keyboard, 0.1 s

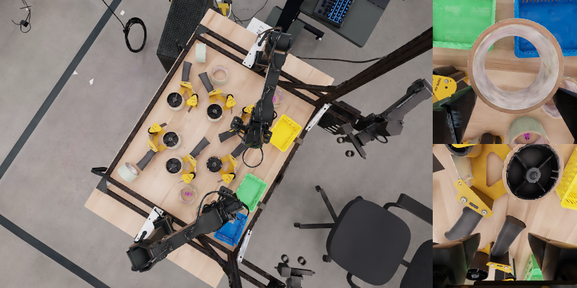R 148 984 116, -8 97 -21, 91 -1 -41, 70. L 23 960 -197, 17 98 -6, -43 2 -90, 77. Camera 1090, 0 100 8, 100 0 0

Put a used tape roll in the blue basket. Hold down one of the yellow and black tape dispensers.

R> d7 w15 k1 q7 L> d6 f3 s22 e2 x40
